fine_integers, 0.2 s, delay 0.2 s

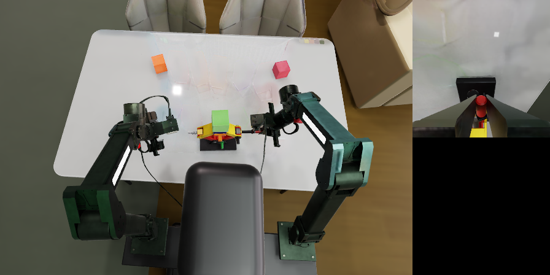R 373 -150 126, -4 40 -91, -100 -5 2, 12. L 352 248 152, 37 -18 -91, 91 27 32, 63. Camera 46 49 949, 34 2 -94, 3 -100 -1
37276,-15045,12640,-20464,19626,4532,1245,35206,24804,15225,16743,21412,1205,6341

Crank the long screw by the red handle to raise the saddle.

40908,-14893,12502,-20255,19482,4473,0,35207,24782,15215,16738,21417,1198,6354
